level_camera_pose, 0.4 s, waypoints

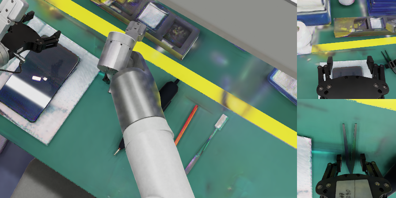R -67 1193 299, 0 100 0, 95 0 -31, 37. L -237 1004 389, 48 60 64, 80 -1 -60, 70. Camera 1207, 0 98 22, 100 0 0
R483798325500600500595500469037 L441751347548560564580499440070

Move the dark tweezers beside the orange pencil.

R483799325500600500595500469036
